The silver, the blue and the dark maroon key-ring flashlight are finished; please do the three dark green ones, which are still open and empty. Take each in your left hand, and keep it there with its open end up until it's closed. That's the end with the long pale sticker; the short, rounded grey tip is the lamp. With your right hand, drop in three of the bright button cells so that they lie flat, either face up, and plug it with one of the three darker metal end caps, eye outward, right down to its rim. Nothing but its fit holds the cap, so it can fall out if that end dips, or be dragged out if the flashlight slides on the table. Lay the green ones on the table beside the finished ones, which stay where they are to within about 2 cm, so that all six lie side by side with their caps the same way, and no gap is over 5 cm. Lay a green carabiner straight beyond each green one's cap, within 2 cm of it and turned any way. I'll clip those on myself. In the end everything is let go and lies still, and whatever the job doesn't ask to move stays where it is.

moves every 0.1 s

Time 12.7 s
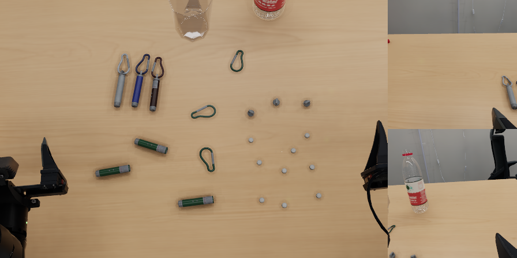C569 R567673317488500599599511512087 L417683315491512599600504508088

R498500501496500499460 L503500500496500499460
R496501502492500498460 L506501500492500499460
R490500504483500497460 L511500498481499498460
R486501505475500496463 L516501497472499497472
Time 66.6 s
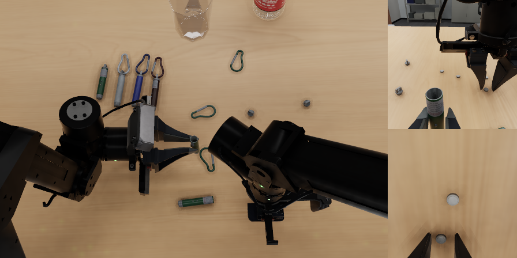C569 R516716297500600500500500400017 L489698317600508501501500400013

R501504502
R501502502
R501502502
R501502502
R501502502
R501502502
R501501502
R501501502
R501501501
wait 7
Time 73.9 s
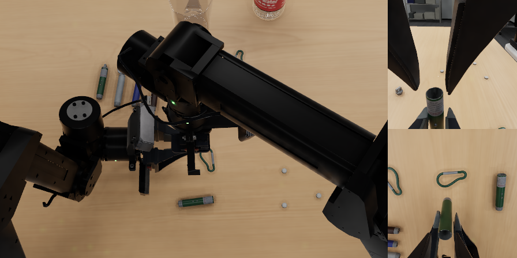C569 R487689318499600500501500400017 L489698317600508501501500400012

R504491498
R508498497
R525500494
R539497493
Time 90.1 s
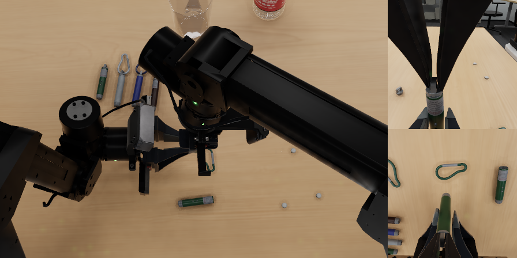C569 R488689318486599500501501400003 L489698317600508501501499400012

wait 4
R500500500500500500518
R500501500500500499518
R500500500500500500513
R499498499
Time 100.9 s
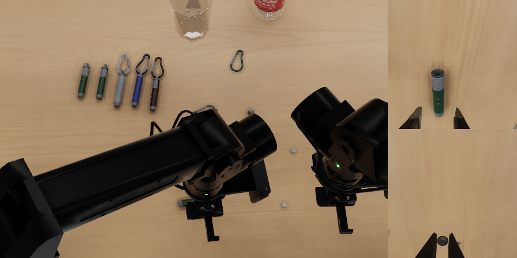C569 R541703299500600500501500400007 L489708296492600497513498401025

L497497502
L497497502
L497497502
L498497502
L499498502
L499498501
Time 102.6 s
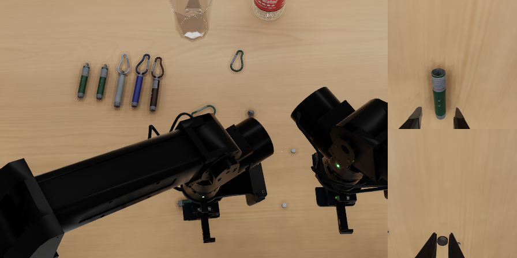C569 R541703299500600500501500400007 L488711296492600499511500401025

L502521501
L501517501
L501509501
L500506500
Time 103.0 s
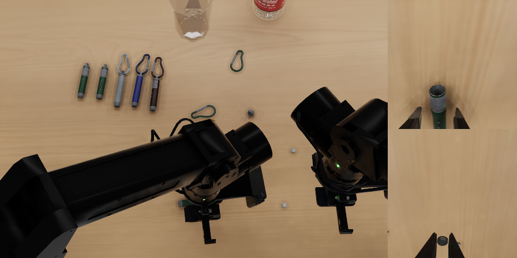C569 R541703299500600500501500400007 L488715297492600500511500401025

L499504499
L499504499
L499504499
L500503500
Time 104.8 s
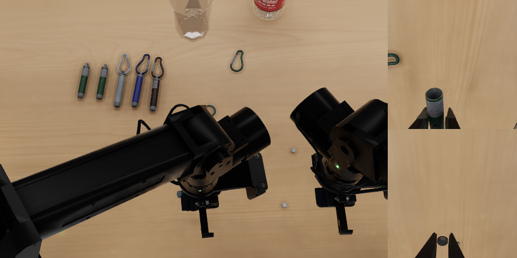C569 R540703299500600500501500400007 L488703298500600500511500401012

R500484500 L501484519501502466490
R500471501 L507493525503504456490
R490464504 L510495530504506450490
R480464506 L513492531505507448490
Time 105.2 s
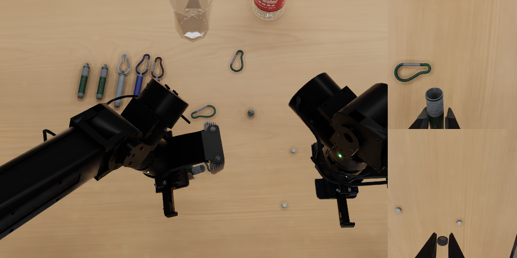C569 R537692301499600501502501400007 L486702307550587503510497401012

R463477512 L513489529505507447490
R451491517 L512486527505507446490
R444499521499502500493 L511485520505507447490
R442500523 L508484513504506449490
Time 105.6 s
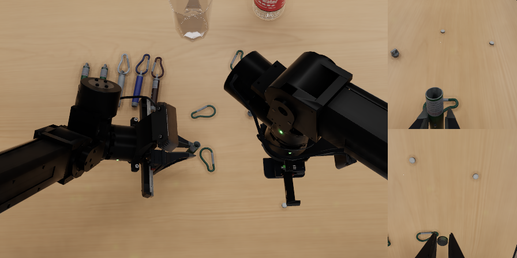C569 R517687307499600500502500400007 L488703316592539503506495400012

R442500523 L506482506504505461490
R442500522 L504480502505504473490
R448500520 L503484501504503485490
R454500517 L501489499502502493490
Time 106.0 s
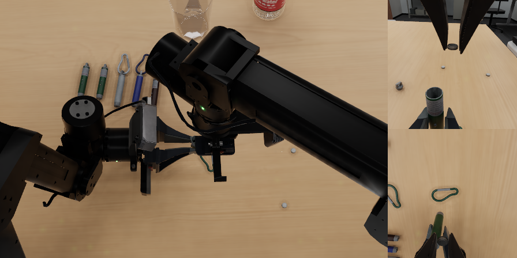C569 R493687316498600501501501400007 L489699317599510502502498400012

R472502510 L500493499502501497490
R487505504 L500497498
R497503502 L500498499
R499502501 L500498499
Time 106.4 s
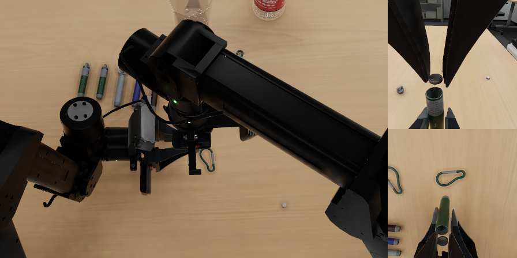C569 R488688318499600500500500400007 L489698317600509502502499400012

L500498499
hold
hold
hold
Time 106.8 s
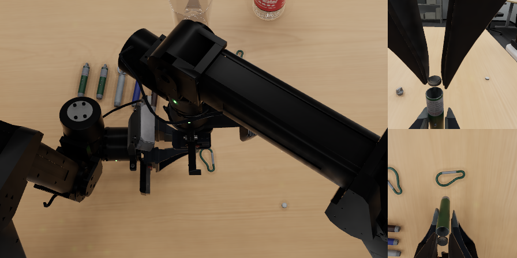C569 R488689318499600500500500400007 L489698317600508501501499400012

hold
R500502501
R499504502
R499505502
R499506502
R500504501
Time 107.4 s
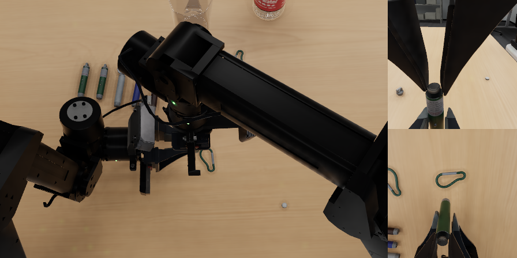C569 R488690318500600500500500400007 L489698317600508501501499400012

R500502501
hold
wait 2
R500500501501500501514
R500500501500500501510
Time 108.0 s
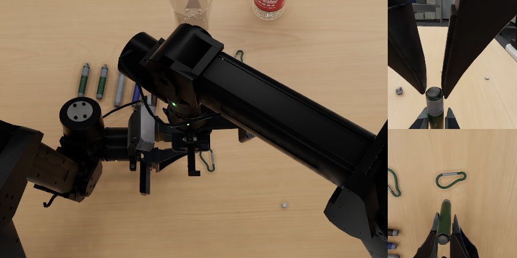C569 R487691318500600500500500400013 L489698317600508501501499400012

R500499501500500501506
hold
hold
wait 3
R501493500
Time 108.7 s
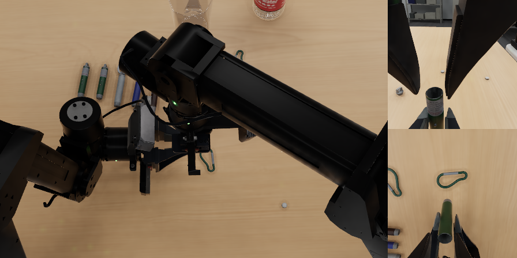C569 R487690318499600500500500400017 L489698317600508501501499400012

R501488499
R506491499
R511498499
R530500500
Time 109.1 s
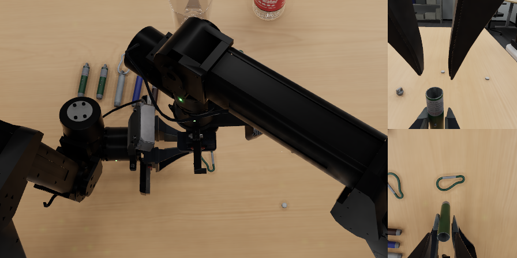C569 R491688318500600499500499400017 L489698317600508501501500400012

R545500502
R557505503501499500500
R561513505
R560532504
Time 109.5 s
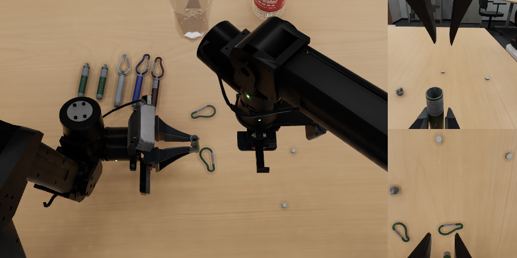C569 R515692318501600498499498400017 L489698317600508501501500400012

R558546505
R542550506502498501500
R526546507503498501500
R509536506503498501500
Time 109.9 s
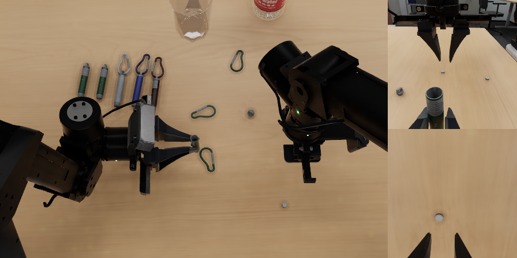C569 R531710319500600498499498400017 L489698317600508501501500400012

R501527506502498501500
R498519505
R499514502
R499507501
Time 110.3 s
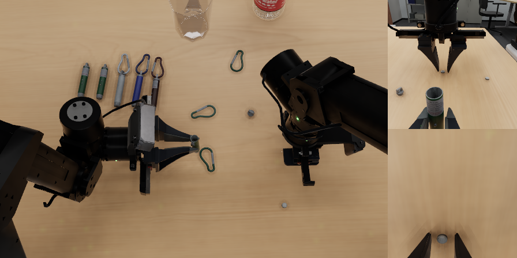C569 R531715320499600500500500400017 L489698317600508501501499400012

R499504501
R500503500
R500503500
R500503500
R500503500
hold
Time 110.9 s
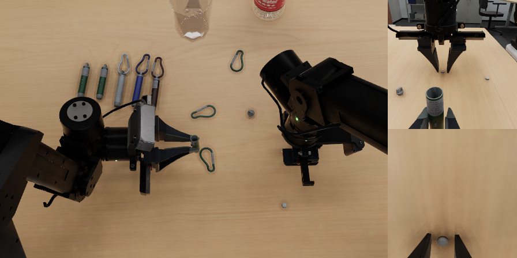C569 R531716320499600500500500400017 L489698317600508501501499400012

hold
hold
R500501500500500500483
R500501500500500500483
R500501499500500500493
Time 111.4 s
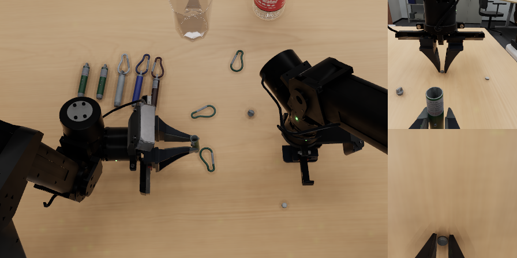C569 R531716320499600500501500400007 L489698317600508501501499400012

R500501499500500500493
R500501499500500500493
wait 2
R500491499
R500482499
R492459499
R484441500
R465436497
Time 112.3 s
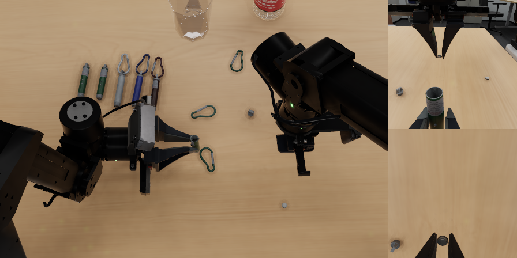C569 R525701321499600501502501400007 L489698317600508501501499400012

R451440494
R440461493
R439479493498503499493
R443491494499503499493
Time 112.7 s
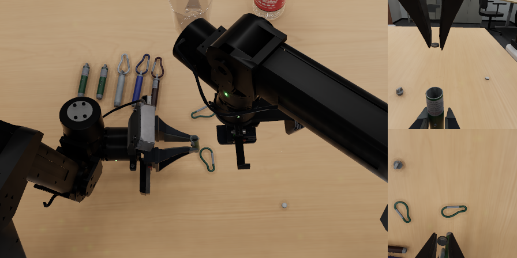C569 R501688319498600500503500400007 L489698317600508501501499400012

R447493496500503499493
R466496497500503499493
R483500497
R496498500
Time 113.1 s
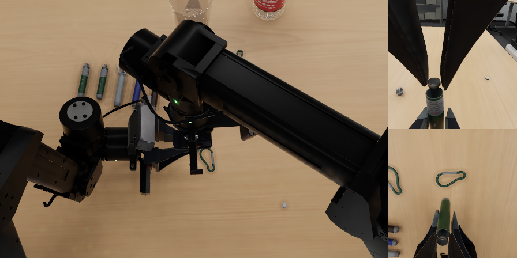C569 R488689318499600500502500400007 L489698317600508501501499400012

R500496501
R502495500
R502494500
R501495500
R501495500
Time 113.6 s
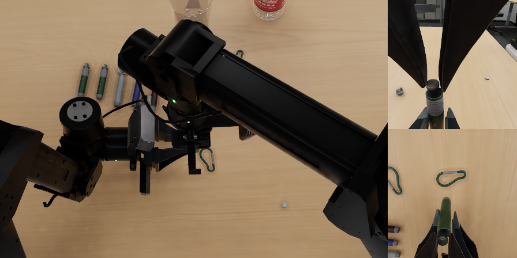C569 R488689318499600500501500400007 L489698317600508501501499400012

R501496500
R501496499
R500497500
R500497500
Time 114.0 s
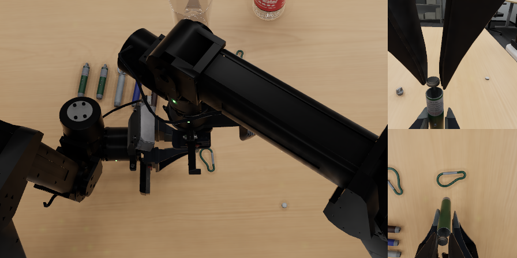C569 R488689318500600500500500400007 L489698317600508501501499400012

hold
hold
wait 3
R500502501
R500505501
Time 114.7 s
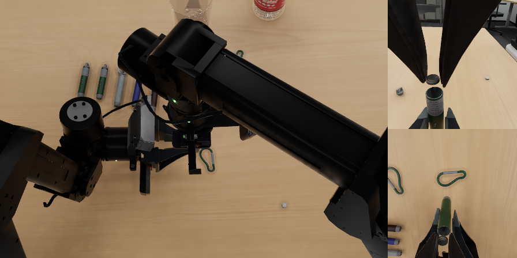C569 R488688318500600500500500400007 L489698317600508501501499400012

R500507501
R499507502
R499504502
R500503501
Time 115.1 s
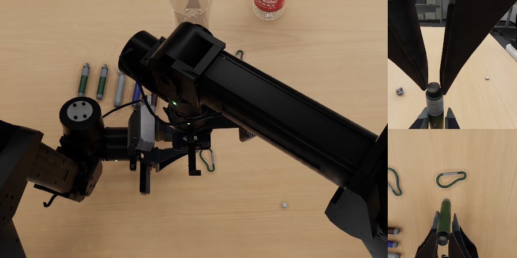C569 R488690318500600500500500400007 L489698317600508501501499400012

R500502501
hold
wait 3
R500501501500500500514
R500501501500500500510
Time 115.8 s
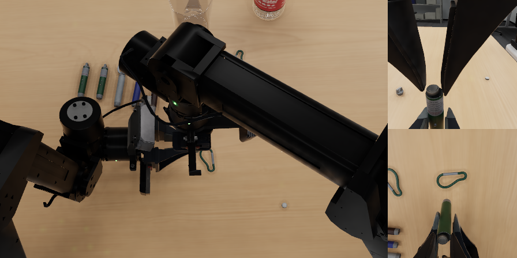C569 R488690318499600500500500400013 L489698317600508501501499400012

R500501500500500500506
hold
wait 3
R500499500
R500494500
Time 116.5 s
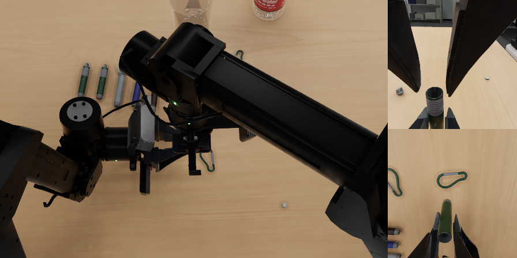C569 R488690318499600501500501400017 L489698317600508501501499400012

R501488500
R506492496
R511499492
R526501483
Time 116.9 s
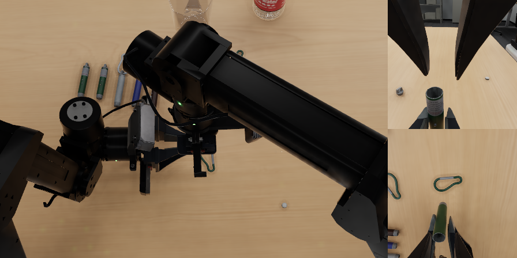C569 R491688316500600499500499400017 L489698317600508501501499400012

R538499476
R547504470
R550512468
R550531468501499501500
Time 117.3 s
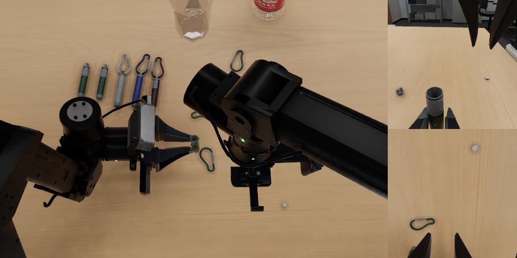C569 R512692303501600499500499400017 L489698317600508501501499400012

R548546470
R534550479
R520546488
R506536497
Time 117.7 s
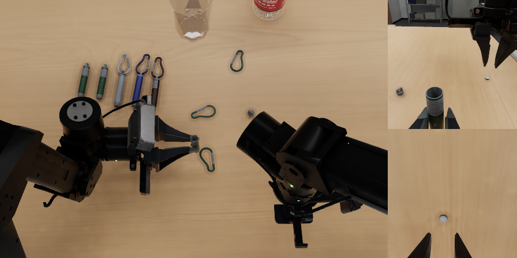C569 R526710294501600499500499400017 L489698317600508501501499400012

R499527502
R496518504
R498512502
R499506501
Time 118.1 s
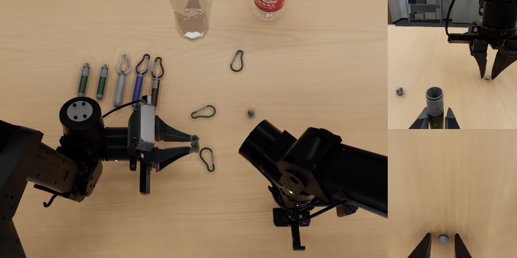C569 R525716295499600501500501400017 L489698317600508501501499400012

R500503500
R501502499
R501502499
R500502499
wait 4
R500501500499500499483
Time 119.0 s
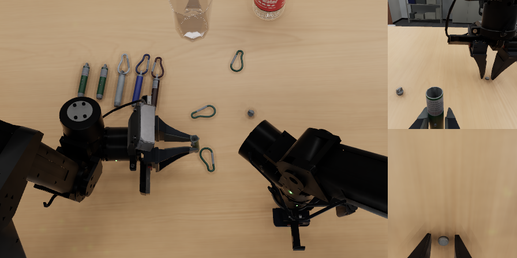C569 R525716295499600500500500400012 L489698317600508501501499400012

R500501500499500499483
R501501501500500499493
R501501500500500500493
R500501501500500500493
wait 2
R500491501
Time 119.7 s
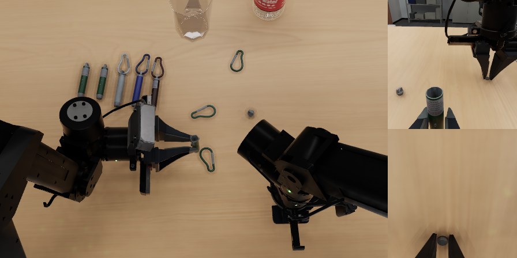C569 R525716295499600500501500400007 L489698317600508501501499400012

R501481501
R494459504
R488442507
R472438517
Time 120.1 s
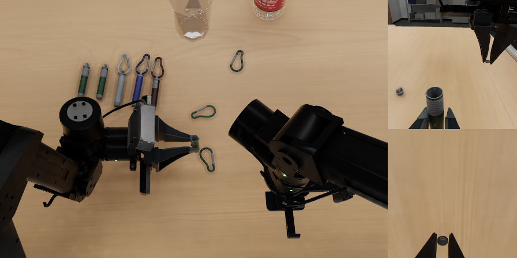C569 R520700299498600501502501400007 L489698317600508501501499400012

R461442524
R451463529
R450478530499501499493
R452491529
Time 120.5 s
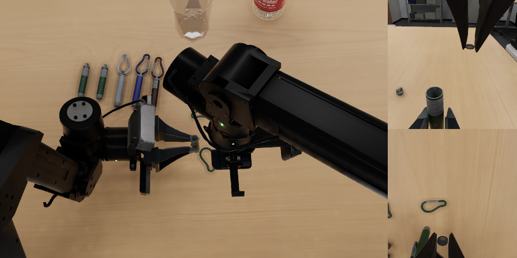C569 R499688312498600501502501400007 L489698317600508501501499400012

R455494527
R472498517
R487501507
R497498501
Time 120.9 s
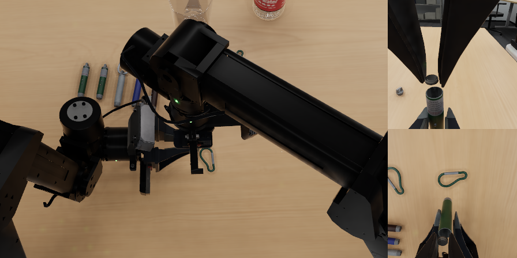C569 R488689318499600501502501400007 L489698317600508501501499400012

R499496499
R501496498
R501496498
R501496498
R501496498
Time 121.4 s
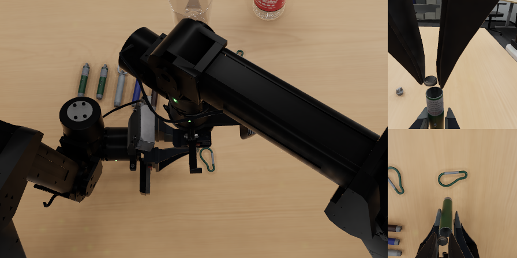C569 R488688318499600500501500400007 L489698317600508501501499400012

R500496499
R500497500
hold
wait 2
R500502500
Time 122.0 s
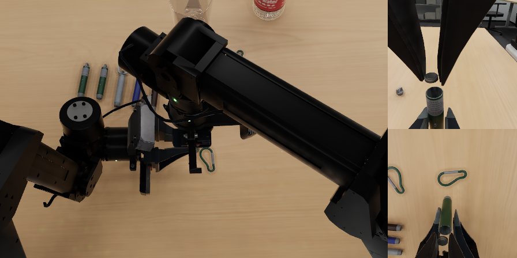C569 R488688318499600500501500400007 L489698317600508501501499400012

R500505500
R499506500
R498505501
R498502501
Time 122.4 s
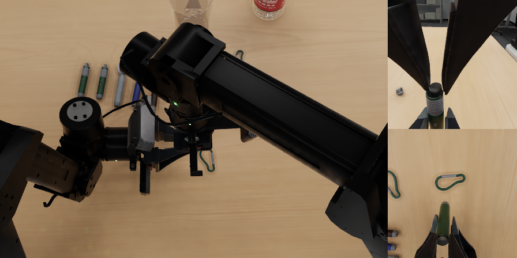C569 R488691318500600499501499400007 L489698317600508501501499400012

R498500501
R499499501
hold
hold
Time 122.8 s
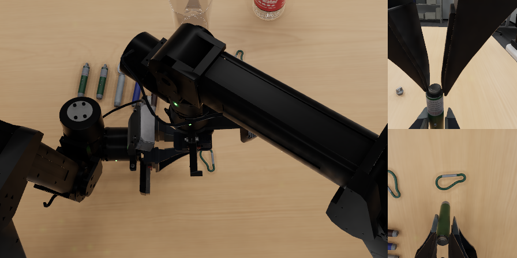C569 R488691318500600500501500400007 L489698317600508501501499400012

hold
R499499501500500501514
R499499501500500501513
R499500500500500501510
hold
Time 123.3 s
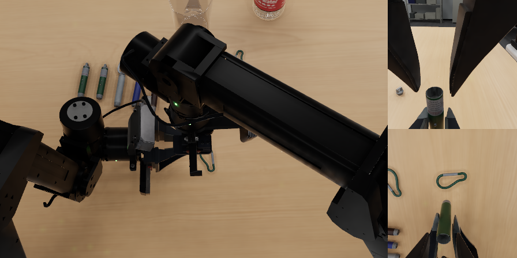C569 R488690318499600500501500400020 L489698317600508501501499400012

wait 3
R500500500
hold
R501494500
R501488500
R503491501500502499500
